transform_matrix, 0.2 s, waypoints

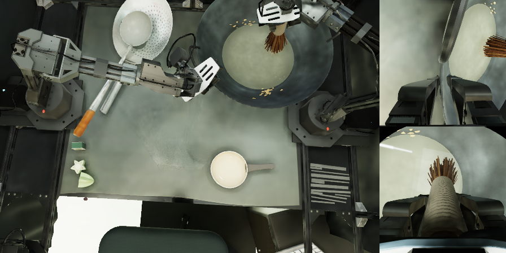R 229 -281 218, 19 -17 -97, 21 -96 21, 34. L 67 -92 145, 41 -49 -77, 50 -58 64, 10. Camera -284 -27 1012, 22 1 -98, 6 -100 1
right matrix: 0.959 0.208 0.192 0.229 0.241 -0.955 -0.172 -0.281 0.148 0.211 -0.966 0.218; gripper: 0.034
left matrix: 0.760 0.503 0.413 0.067 0.650 -0.584 -0.486 -0.092 -0.004 0.638 -0.770 0.145; gripper: 0.010

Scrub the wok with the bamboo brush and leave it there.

right matrix: 0.935 0.203 0.290 0.250 0.221 -0.975 -0.028 -0.252 0.277 0.091 -0.957 0.216; gripper: 0.000
left matrix: 0.759 0.503 0.412 0.067 0.651 -0.583 -0.487 -0.092 -0.004 0.638 -0.770 0.145; gripper: 0.000
